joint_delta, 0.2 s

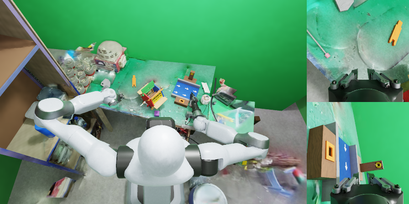R joints -27 25 -48 105 5 -31 32, 567 -296 90, 97 3 -23, 23 -20 95, 20. L joints -51 -36 111 -104 -166 -2 -33, 532 249 82, 43 -14 -89, 48 -80 36, 23. Camera -128 30 1247, 48 -2 -88, -2 -100 1

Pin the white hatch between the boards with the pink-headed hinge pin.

R505529526510571406517499 L556492429488498402404499
